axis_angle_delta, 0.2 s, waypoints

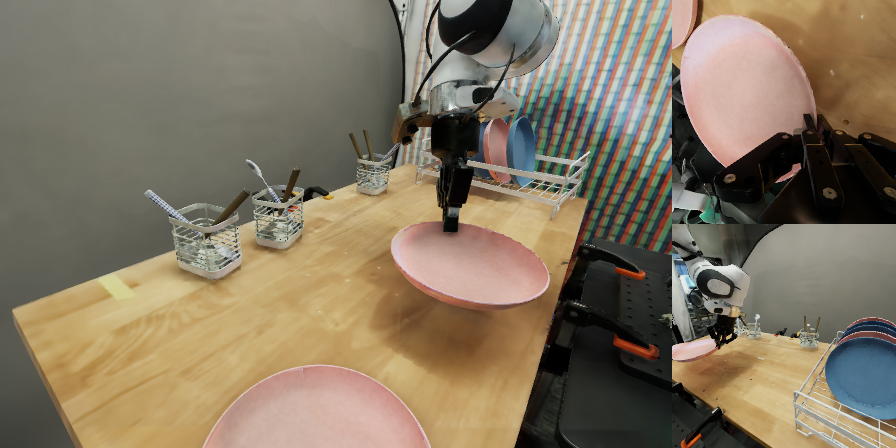R 400 143 105, -27 38 -89, 50 -73 -46, 5. Camera 230 630 319, 59 -69 -42, -75 -66 3

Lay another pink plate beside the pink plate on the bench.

position: 0.3 6.6 -6.4; rotation: 0.72 0.37 -0.58 3.5; gripper: 0.0
